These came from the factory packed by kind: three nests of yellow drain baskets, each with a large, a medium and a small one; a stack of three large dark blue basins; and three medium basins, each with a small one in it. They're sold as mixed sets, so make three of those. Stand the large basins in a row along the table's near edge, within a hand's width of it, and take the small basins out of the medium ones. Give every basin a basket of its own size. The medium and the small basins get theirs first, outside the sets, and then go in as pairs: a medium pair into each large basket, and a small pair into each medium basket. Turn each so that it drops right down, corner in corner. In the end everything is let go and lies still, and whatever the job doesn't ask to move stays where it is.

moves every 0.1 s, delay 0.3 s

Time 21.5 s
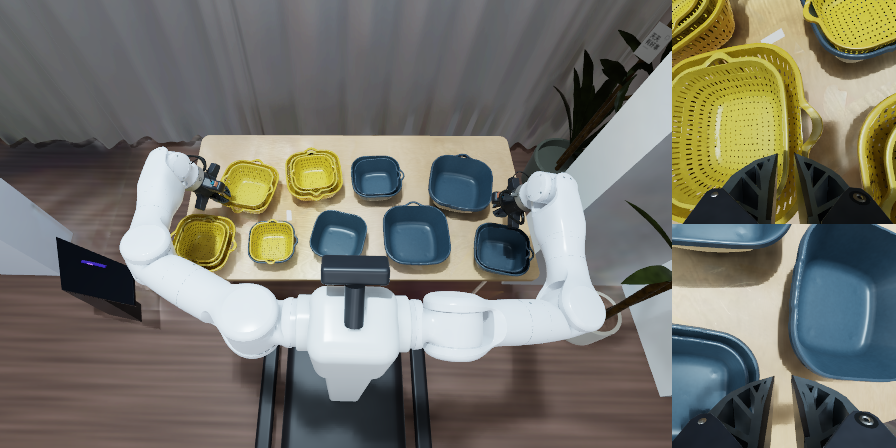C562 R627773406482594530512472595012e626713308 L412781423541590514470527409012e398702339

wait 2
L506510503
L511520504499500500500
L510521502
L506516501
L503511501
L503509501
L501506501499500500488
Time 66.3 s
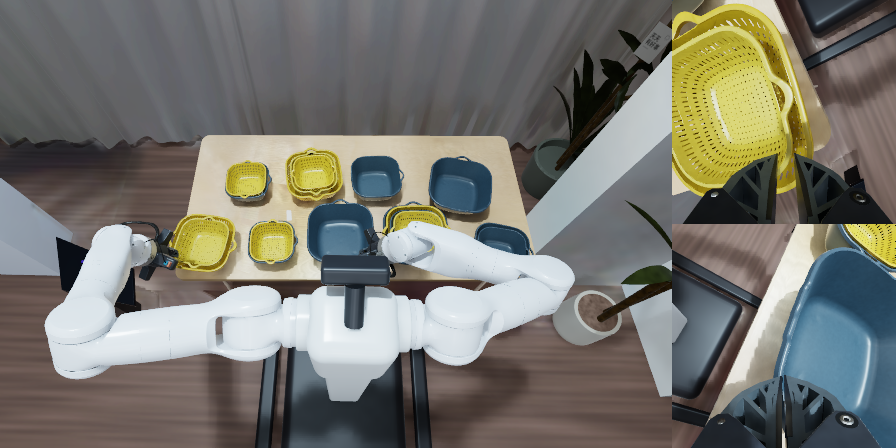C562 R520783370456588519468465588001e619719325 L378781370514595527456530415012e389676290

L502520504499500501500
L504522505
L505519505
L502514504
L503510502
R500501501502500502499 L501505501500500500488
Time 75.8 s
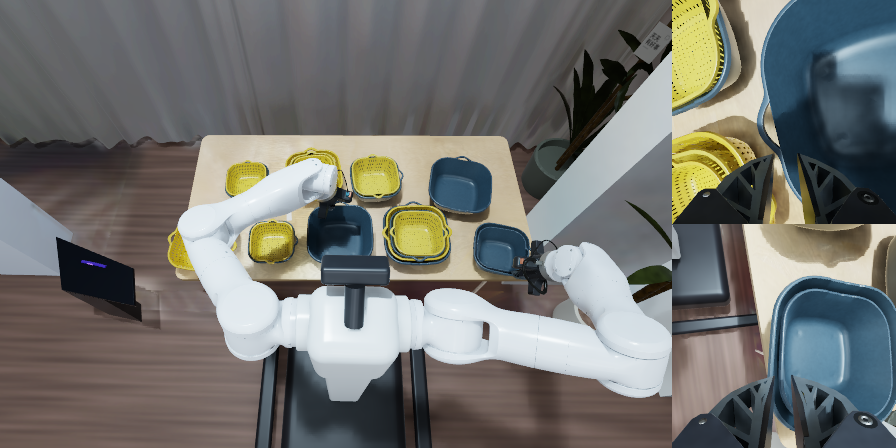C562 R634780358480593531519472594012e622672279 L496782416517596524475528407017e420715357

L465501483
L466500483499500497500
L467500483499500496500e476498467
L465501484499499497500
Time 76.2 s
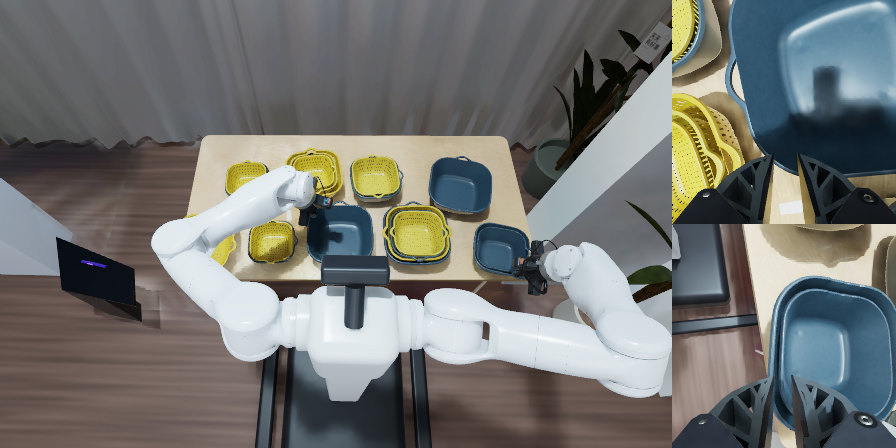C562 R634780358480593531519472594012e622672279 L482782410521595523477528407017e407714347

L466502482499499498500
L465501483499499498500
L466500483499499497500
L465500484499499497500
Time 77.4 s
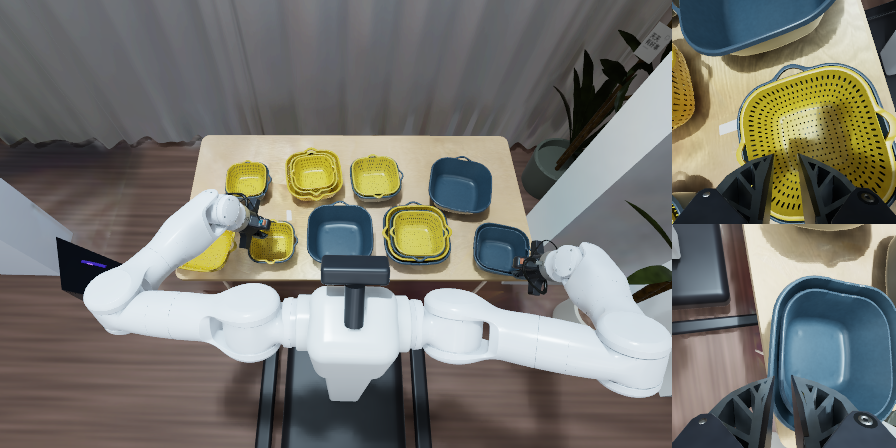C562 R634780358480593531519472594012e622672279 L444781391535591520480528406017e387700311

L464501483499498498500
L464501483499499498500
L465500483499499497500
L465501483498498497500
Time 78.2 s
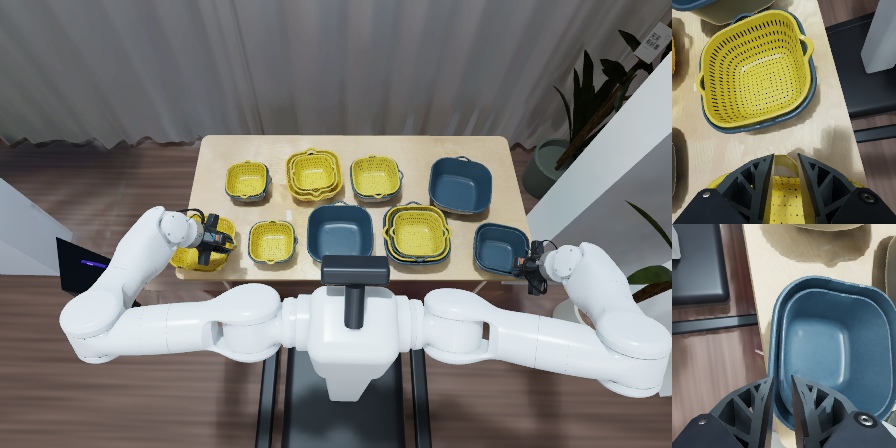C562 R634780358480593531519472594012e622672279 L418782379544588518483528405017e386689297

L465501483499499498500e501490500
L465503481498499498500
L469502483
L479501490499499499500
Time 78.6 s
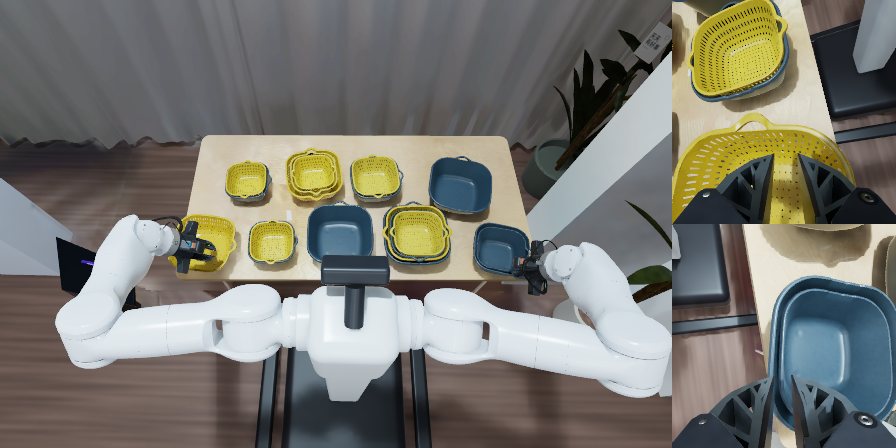C562 R634780358480593531519472594012e622672279 L403781372548586517484528405017e387686295

L483501492
L484502492499500498500
L485502492
L488502494
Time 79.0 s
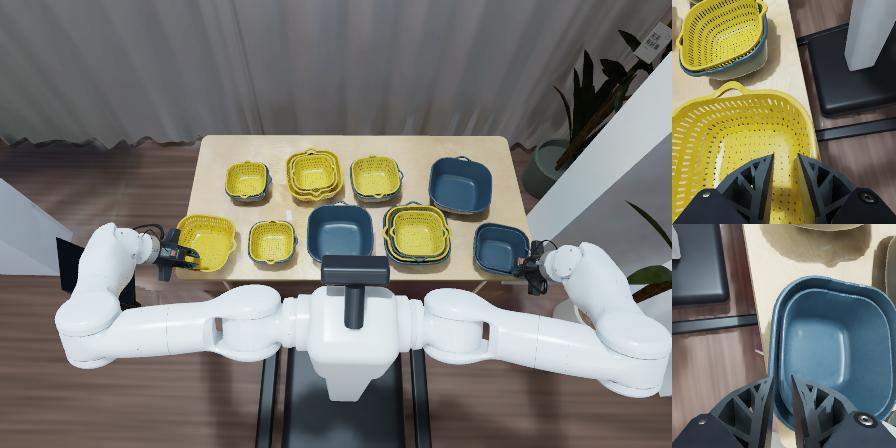C562 R634780358480593531519472594012e622672279 L394782368550585516484527405017e387685295

L490502495500499499500
L492502496
L493502496
L494501496500500499500
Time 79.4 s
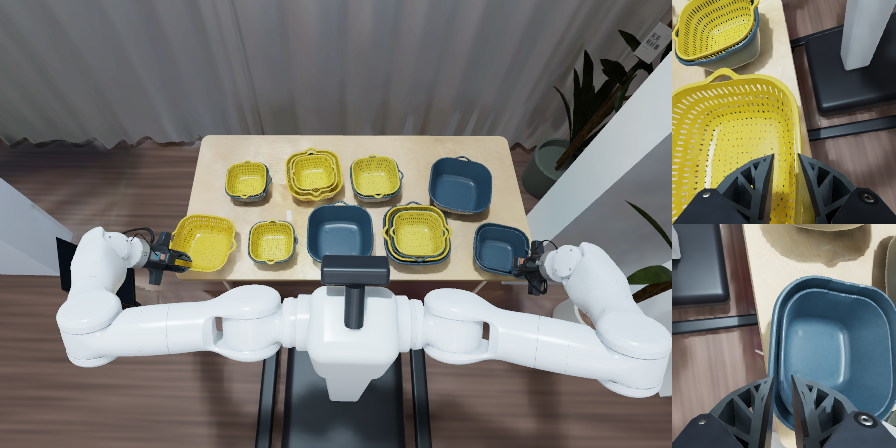C562 R634780358480593531519472594012e622672279 L388782365551584515485527405017e387686295

L494501496
L494501497499500499500
L497501498
hold
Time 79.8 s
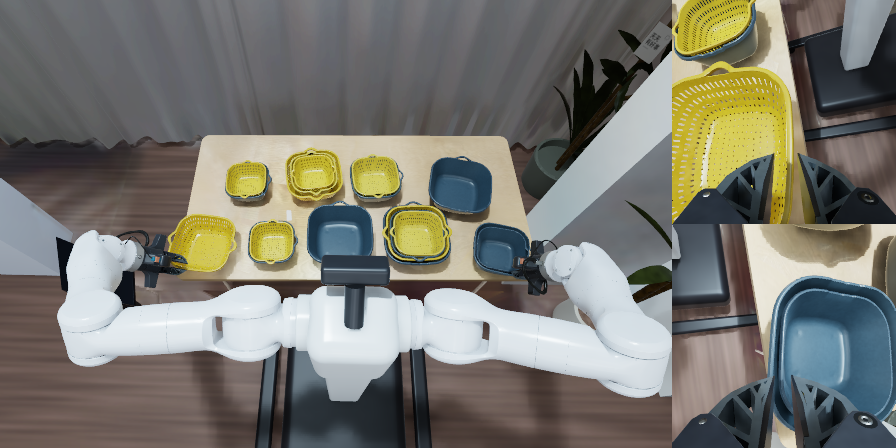C562 R634780358480593531519472594012e622672279 L385783364552584516486527405017e387686296

hold
hold
L506509503501501499500
L511518505
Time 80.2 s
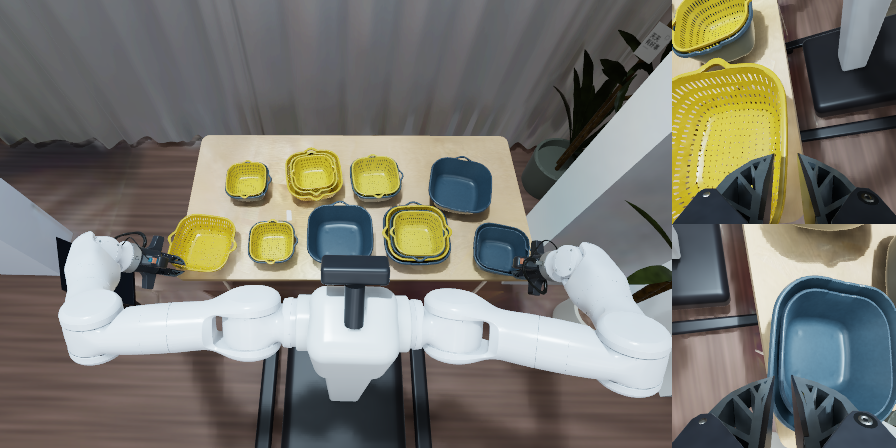C562 R634780358480593531519472594012e622672279 L384783363553584515486526404017e386687297

L512520502
L510515501
L507510501
L506508501
L504505500500500500483
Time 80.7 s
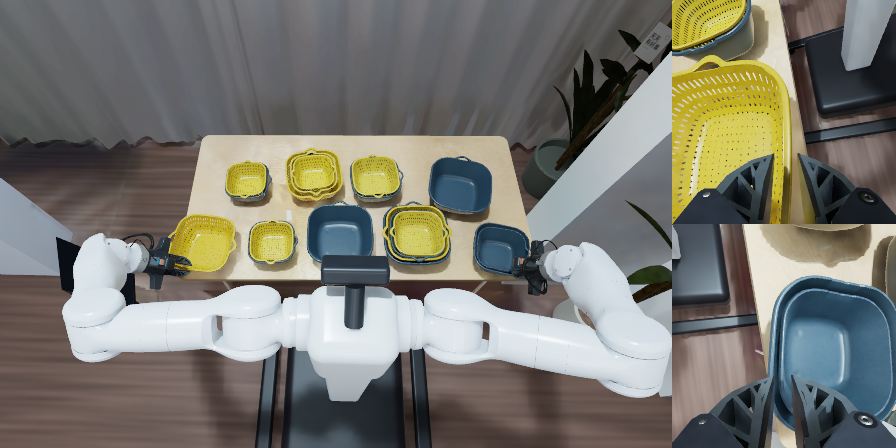C562 R634780358480593531519472594012e622672279 L388789364554583516486527405017e386689298

L502502499500500500483
L500501498500501500494
hold
L499484499
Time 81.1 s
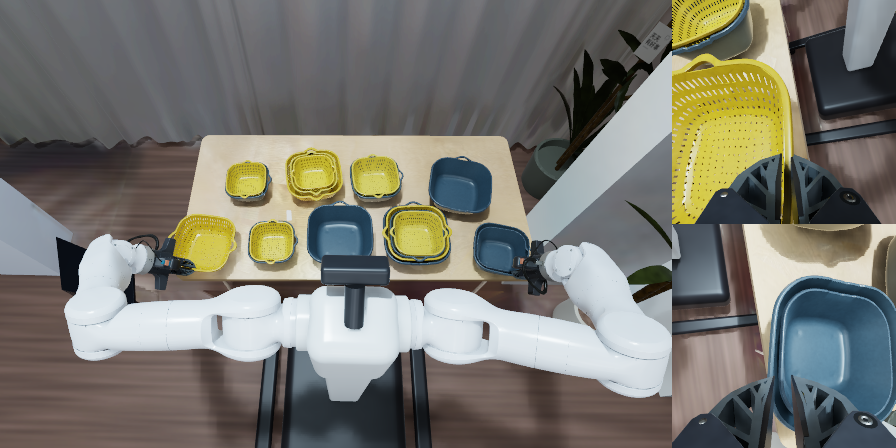C562 R634780358480593531519472594012e622672279 L390791365554583516486528405002e386690299

L499467499
L504452504
L510448504
L520460505502499500498
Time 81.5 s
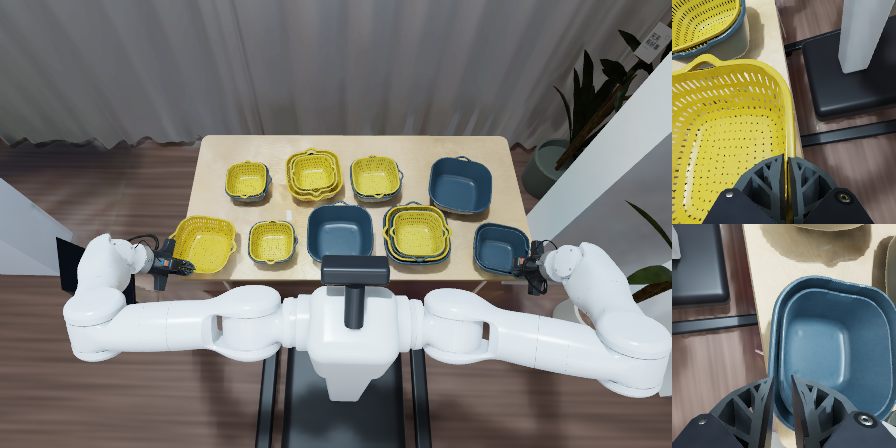C562 R634780358480593531519472594012e622672279 L390786364554583514485526405002e387687297

L526474505
L534486504501500500498
L535491505501499500498
L536495504
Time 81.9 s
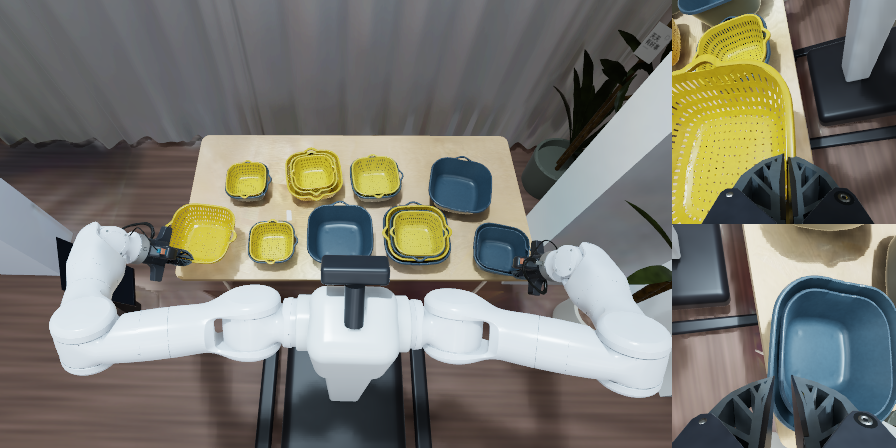C562 R634780358480593531519472594012e622672279 L395772365553583515486526405002e388680291

L535496504
L536497504501500500498
L536497504
L536497503501500500498
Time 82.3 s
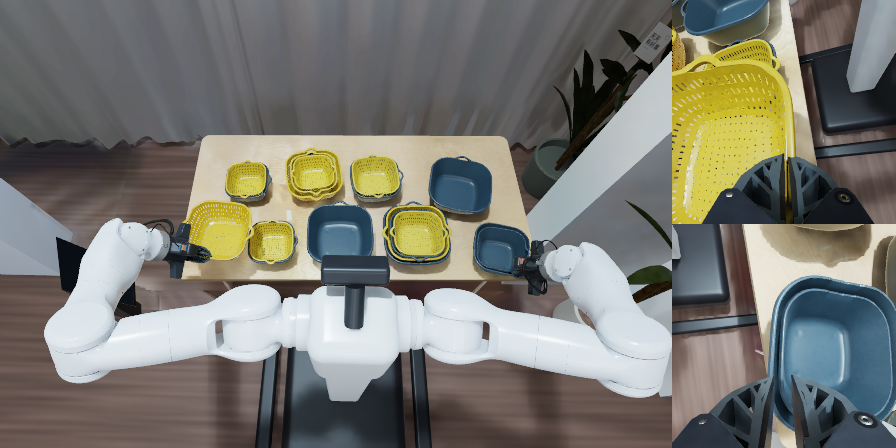C562 R634780358480593531519472594012e622672279 L412769366553583516488526404002e389677287

L536498504
L536498504501499500498
L537497504
L538497504
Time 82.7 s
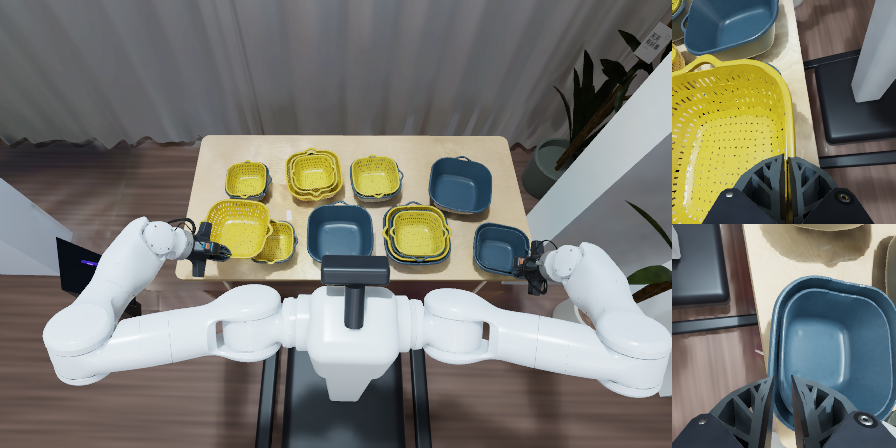C562 R634780358480593531519472594012e622672279 L424769366552583517490526404002e390676286

L538498505501500499498
L538498505e497503510
L538497504e497504511
L538499502500500500498
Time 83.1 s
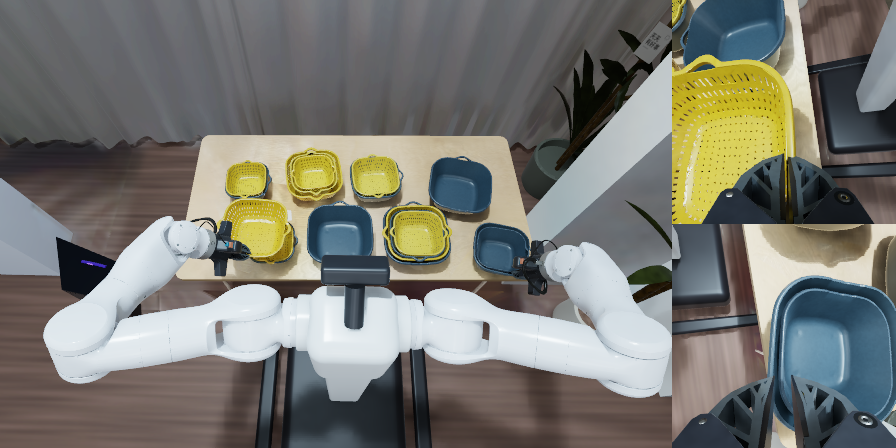C562 R634780358480593531519472594012e622672279 L440769367552584519492526404002e389677288

L539499502
L540498503
L539498504501500498498
L540497504
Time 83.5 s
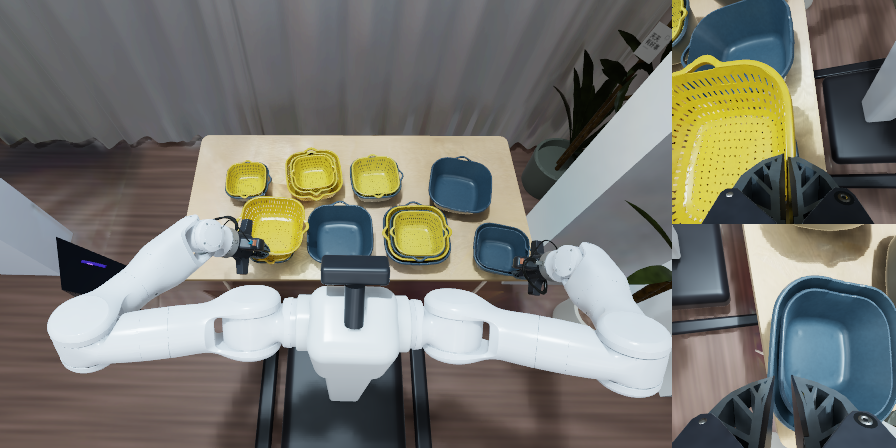C562 R634780358480593531519472594012e622672279 L452769369550584520493527404002e388680292

L540497502
L540497503501500499498
L540497505
L541496504
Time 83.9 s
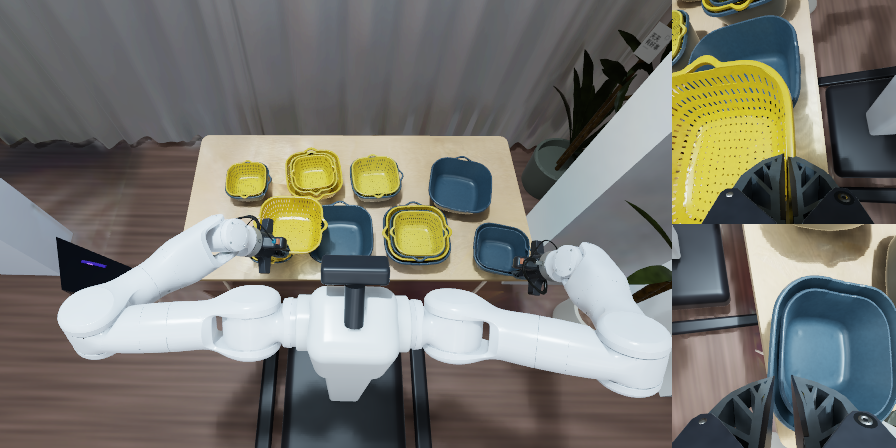C562 R634780358480593531519472594012e622672279 L469769369551584520495526404002e386690301

L541496505502501498498
L540496505501500498498
L538496503
L526496502
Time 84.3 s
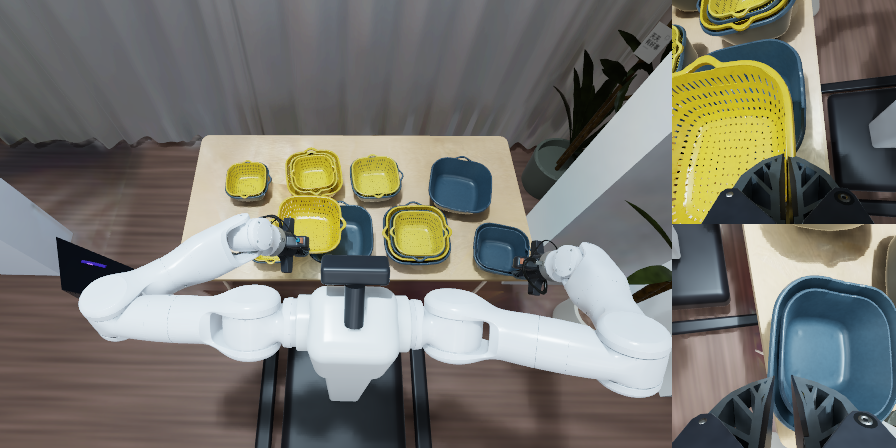C562 R634780358480593531519472594012e622672279 L481769370550584521497526404003e387701310

L521497503502501499498
L519498504
L520497502
L516497503501500499498
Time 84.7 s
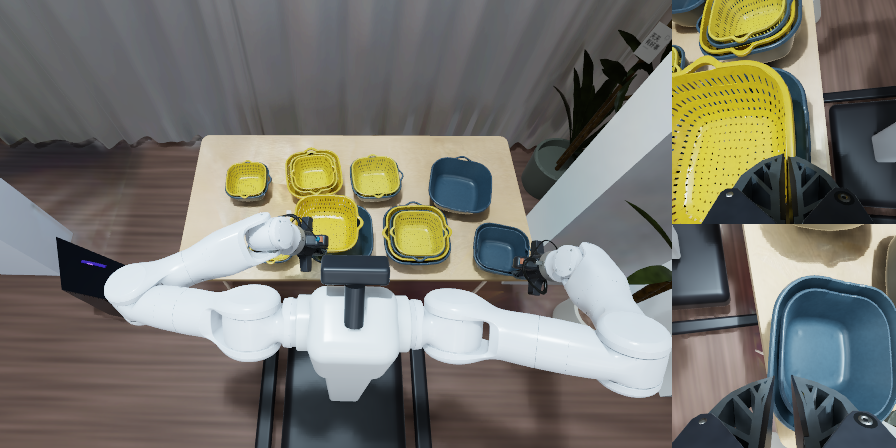C562 R634780358480593531519472594012e622672279 L493769370550584521497526404003e391712320

L513498503
L511498503
L509498503
L508498503
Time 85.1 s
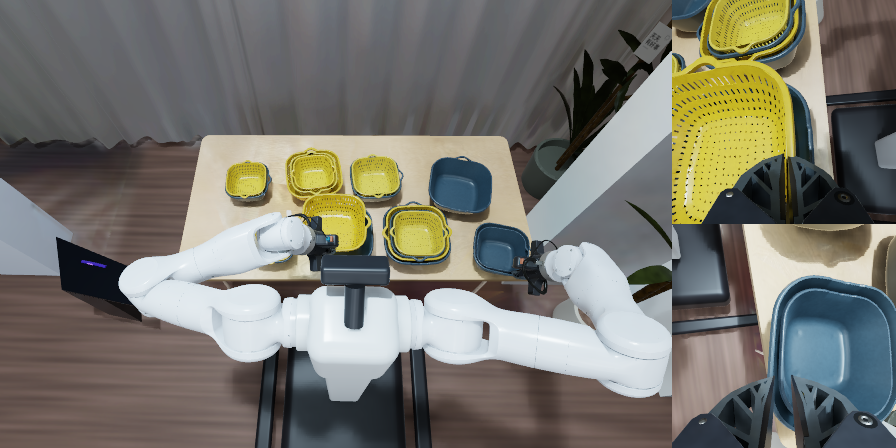C562 R634780358480593531519472594012e622672279 L499769371550584522498527404003e395717326

L508498503
L508498503
L505498503
L502499502
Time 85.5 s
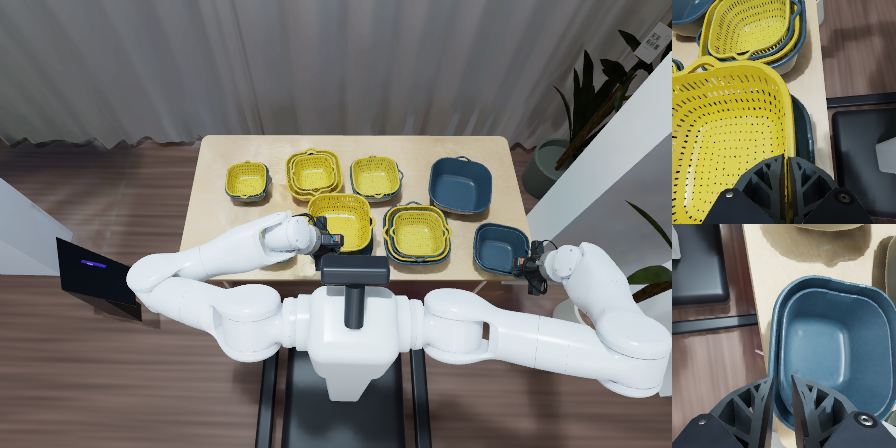C562 R634780358480593531519472594012e622672279 L503769371550584522498527404003e397720329

L501499502
L501499502
L501499502
L500499502
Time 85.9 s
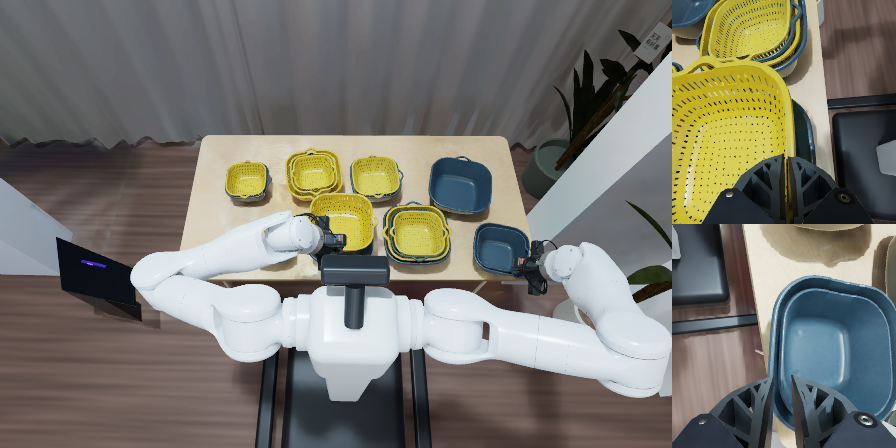C562 R634780358480593531519472594012e622672279 L504768371550583522498527404003e398721330

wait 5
L500510501500499500498
L500520501
L501527497
L501527496
L501527496
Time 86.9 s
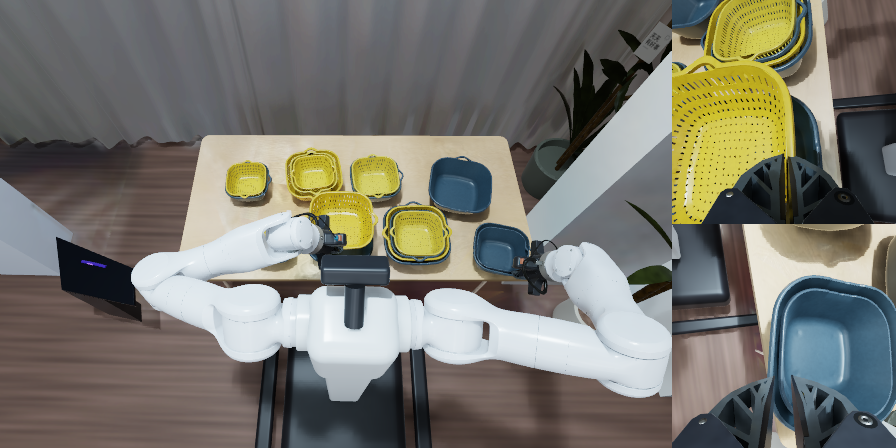C562 R634780358480593531519472594012e622672279 L504772372550583524499529404003e398722330

L502527497
L502524497
L501520497
L501514497
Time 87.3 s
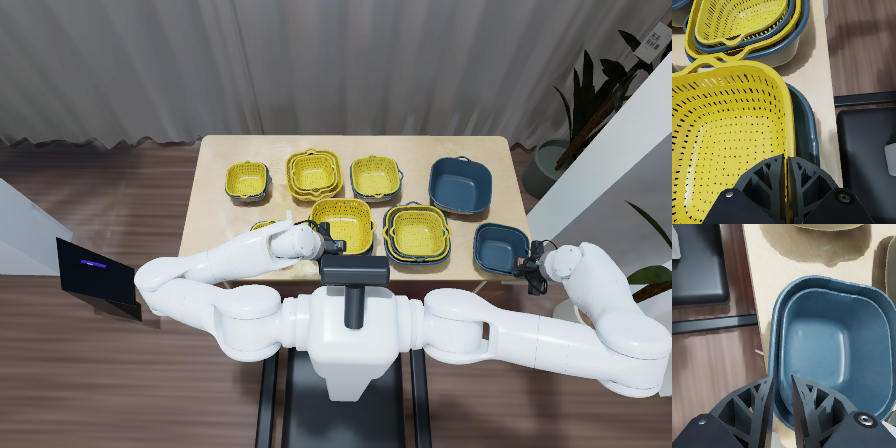C562 R634780358480593531519472594012e622672279 L504781372550583524499529404003e399724328

L501510497
L501506498500500499514
L501503498500500499510
L494492496499500500506e494489499
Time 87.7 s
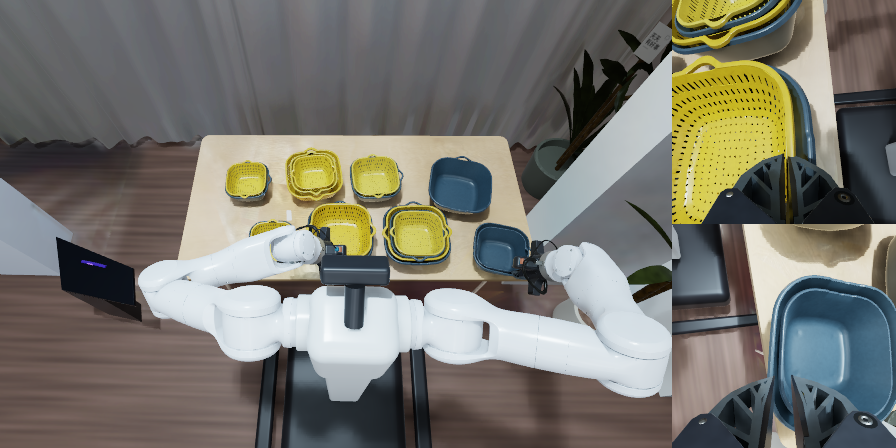C562 R634780358480593531519472594012e622672279 L504788372550583524499528404003e399726328

L488480495e489481497
L490478508501501503509
L496483518501502505509
L505488528502503504506
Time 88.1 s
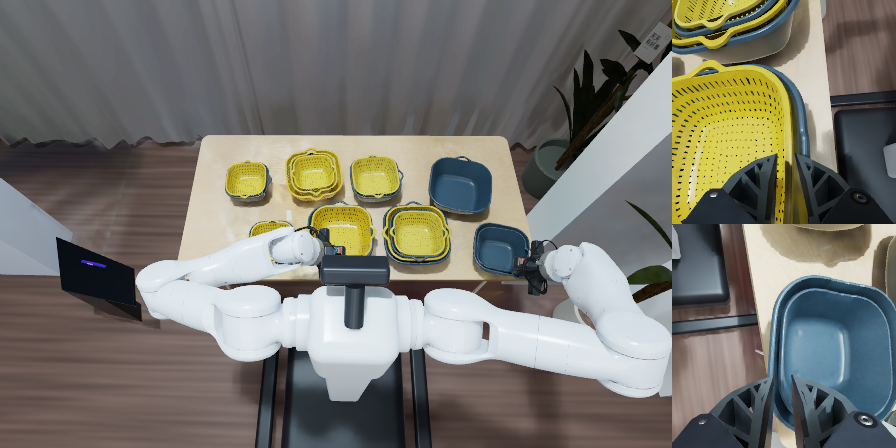C562 R634780358480593531519472594012e622672279 L503785371551583523499527404012e399725328

L510493531502503504500
L511497532502503504500
L513498531502503504500
L512499531501503505500
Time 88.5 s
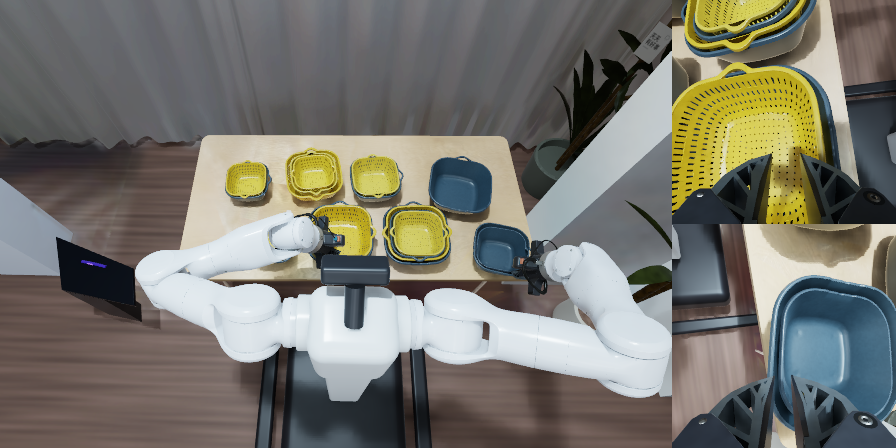C562 R634780358480593531519472594012e622672279 L502781379547586523494529404021e400722333

L513498530501503505500
L513498531502503504500
L513499530502503504500
L512499530501503505500
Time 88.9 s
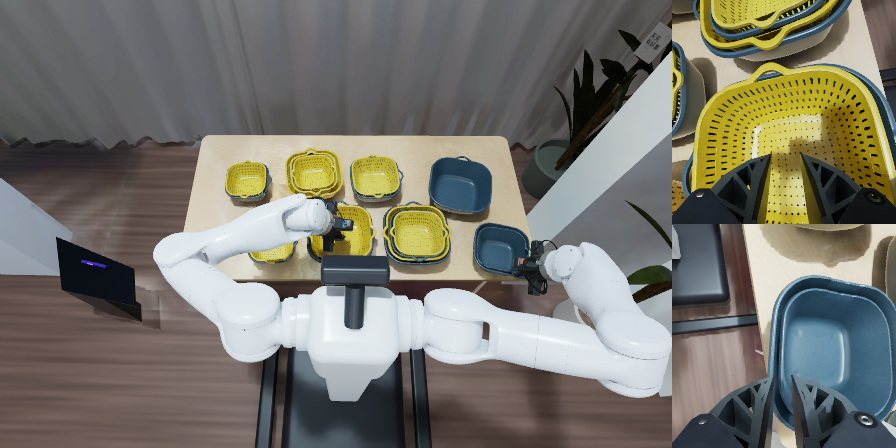C562 R634780358480593531519472594012e622672279 L507780391541588523488530405021e408722345

L512499530501503505500
L512498531501503505500
L512499530501503505500
L513499530502503504500
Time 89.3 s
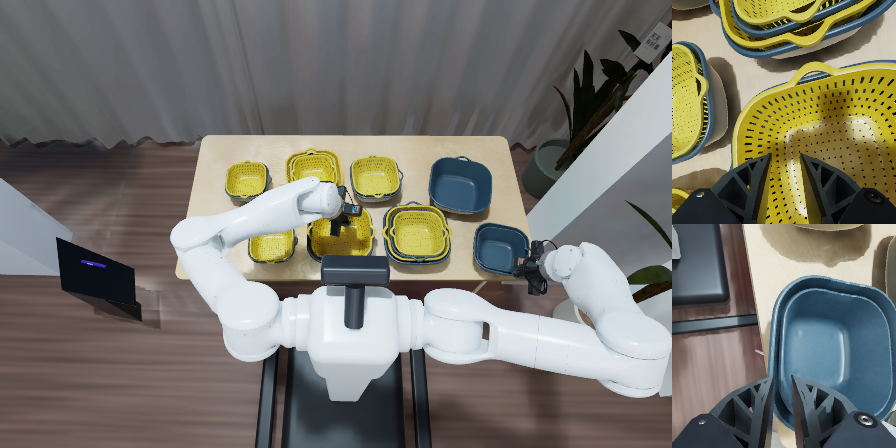C562 R634780358480593531519472594012e622672279 L512780404537590523483531407021e418719354

L512501528501503504500
L508501517500502503500
L507502514501501502500
L507504514500501502500
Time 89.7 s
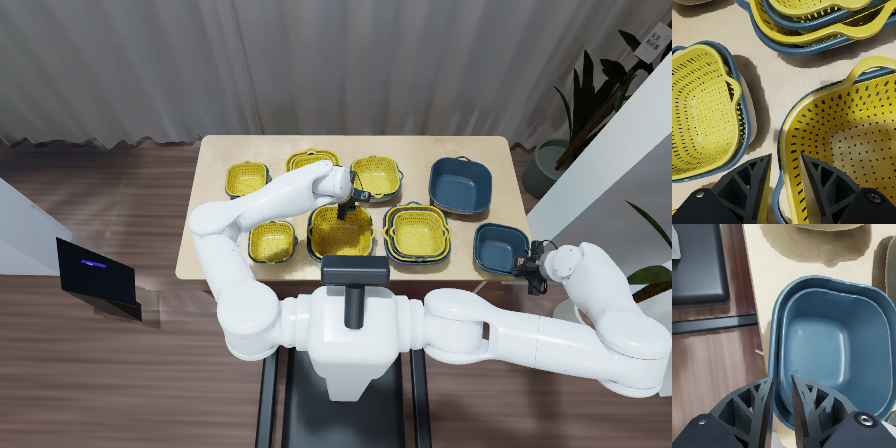C562 R634780358480593531519472594012e622672279 L516780416532592524476532408021e427716361

L507504513500501502500
L506503511500501502500
L505503508
L504503507500501502500
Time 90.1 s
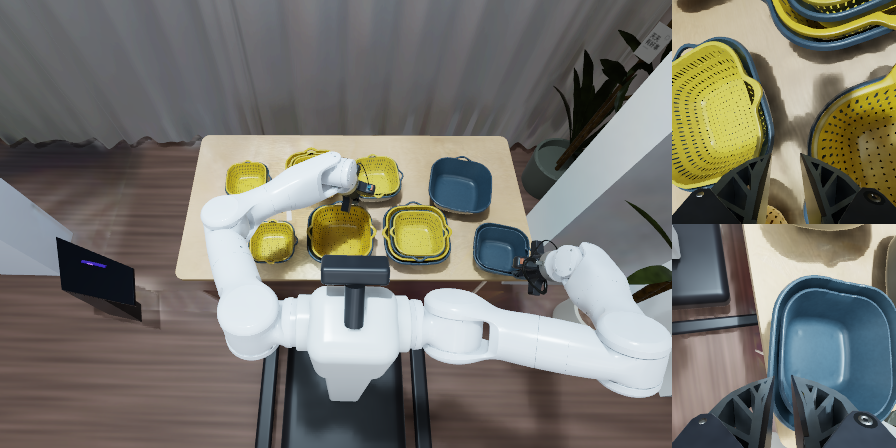C562 R634780358480593531519472594012e622672279 L519781423529592525474532409021e434714365

L504503505
L504502505
L503502505500501501500
L503502505
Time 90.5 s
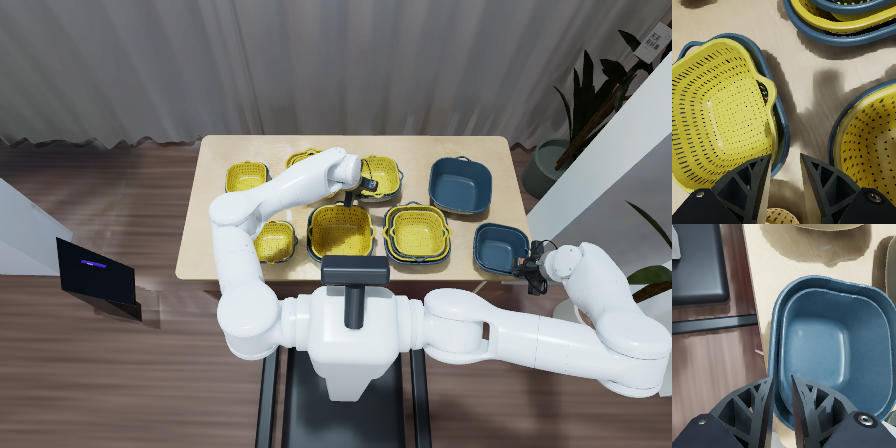C562 R634780358480593531519472594012e622672279 L521782427527593525472532410021e439714367

L503502502
hold
hold
hold
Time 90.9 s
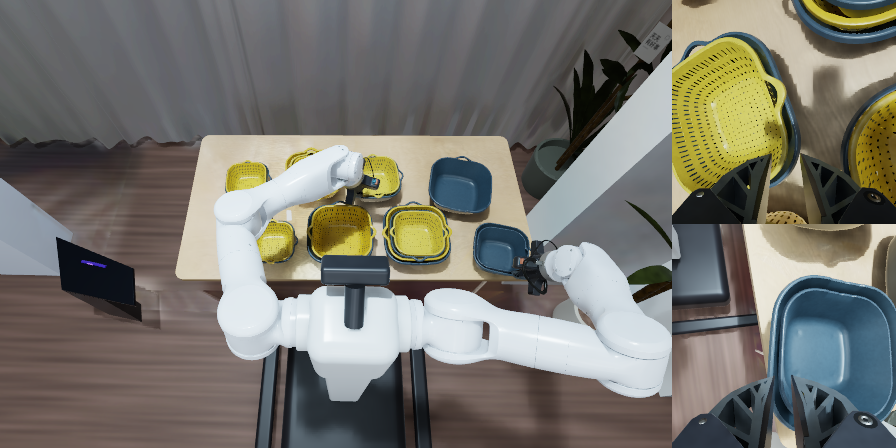C562 R634780358480593531519472594012e622672279 L522783429527593525471533410021e441714367

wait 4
R496511505499501499500 L502512501500500500506
R493523511 L505523502499500499506
R491522510 L505524501
R495516505 L504518502
R499510501 L504512502
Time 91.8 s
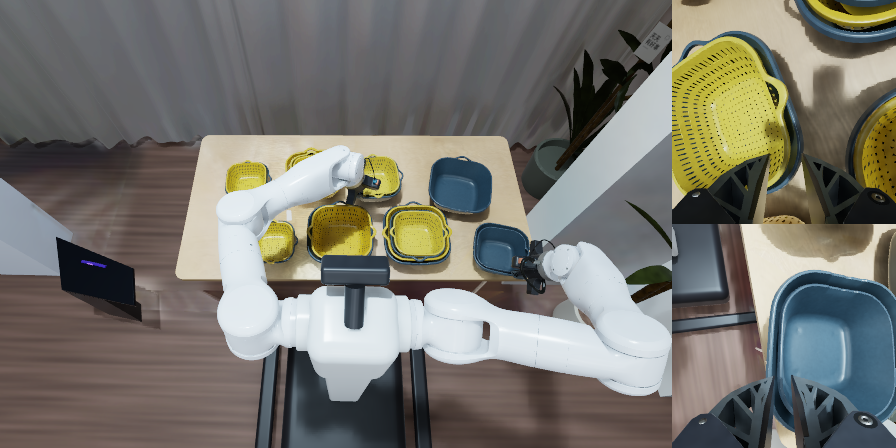C562 R634783360482593531520473594012e623674280 L523785430527593525471533410025e443714367

R498507499 L503509501
R499508500 L502505500500500500473
R498511502 L500502500501500500473
R498508501500501500488 L500501500501500500487
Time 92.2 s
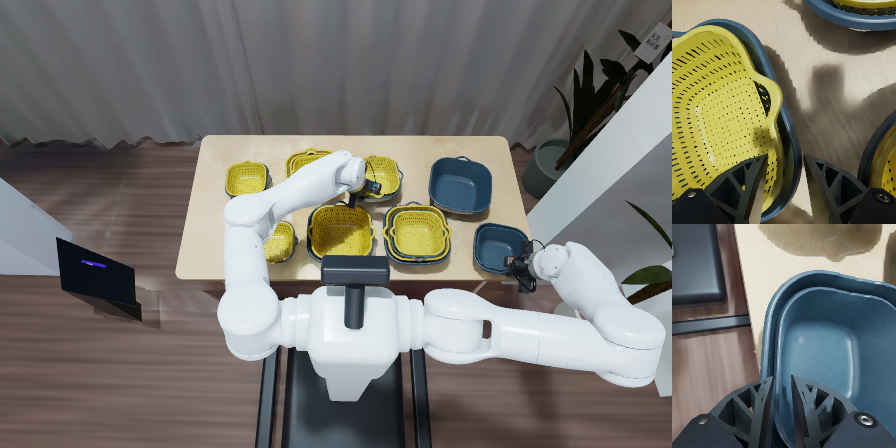C562 R632789362481593531520473594012e625678283 L524792430527593524471532410026e446718367

R499503500500501500488
L499485501
L499470501
L501471503
